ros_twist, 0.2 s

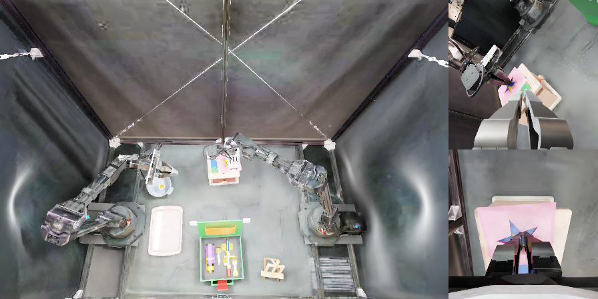R 272 -34 129, -1 11 -99, -100 -10 0, 0. L 172 203 244, -4 -94 -34, -64 28 -72, 0. Camera -204 20 1248, 43 -2 -90, 0 -100 2

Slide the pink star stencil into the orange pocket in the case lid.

right_twist: {linear: {x: 0.004, y: -0.033, z: 0.000}, angular: {x: 0.00, y: 0.00, z: 0.00}}
right_gripper: {position: 0.000}
left_twist: {linear: {x: 0.000, y: 0.000, z: 0.000}, angular: {x: 0.00, y: 0.00, z: 0.00}}
left_gripper: {position: 0.000}
